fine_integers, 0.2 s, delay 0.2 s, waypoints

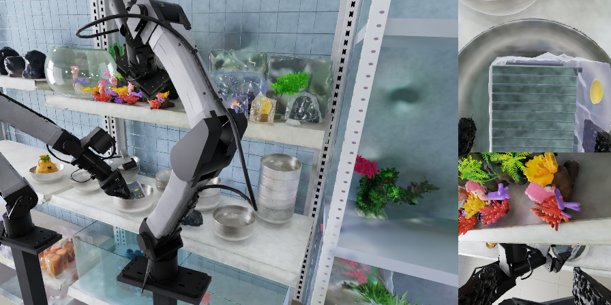R 138 -102 430, 69 47 -55, 6 -80 -60, 56. L 245 60 66, 46 -44 -77, -68 -74 1, 77. Camera -476 -515 507, 91 27 -31, 30 -95 5
13760,-10210,43048,-23215,2472,-9575,5628,24464,5951,6627,25538,-9862,9052,7670

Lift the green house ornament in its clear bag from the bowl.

10345,-6046,34048,-20460,7734,-3140,7368,24406,5581,6351,25424,-9803,9032,3694
